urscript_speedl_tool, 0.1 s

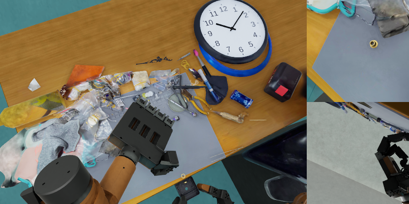R 189 765 -28, -47 -16 87, 82 29 49, 49, tips -92 -72 150, -116 -136 143, -77 -139 150, -37 -91 43, -18 -109 36. L 57 746 98, -12 94 -33, -16 31 94, 33, tips -95 78 145, -93 108 137, -71 128 140, -37 90 42, -18 109 35. Camera 760, 9 95 30, 100 -10 0

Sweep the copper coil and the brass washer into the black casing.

speedl(in_tool([0.000, 0.000, 0.000, 0.00, 0.00, 0.00]), a=5) # right
rq_move(174) # right
set_thumb([0.000, 0.000, 0.000]) # right
set_index([0.000, 0.000, 0.000]) # right
set_middle([0.000, 0.000, 0.000]) # right
set_ring([0.000, 0.000, 0.000]) # right
set_little([0.000, 0.000, 0.000]) # right
speedl(in_tool([-0.029, -0.035, 0.007, 0.00, 0.00, 0.00]), a=5) # left
rq_move(200) # left
set_thumb([0.000, 0.000, 0.000]) # left
set_index([0.000, 0.000, 0.000]) # left
set_middle([0.000, 0.000, 0.000]) # left
set_ring([0.000, 0.000, 0.000]) # left
set_little([0.000, 0.000, 0.000]) # left
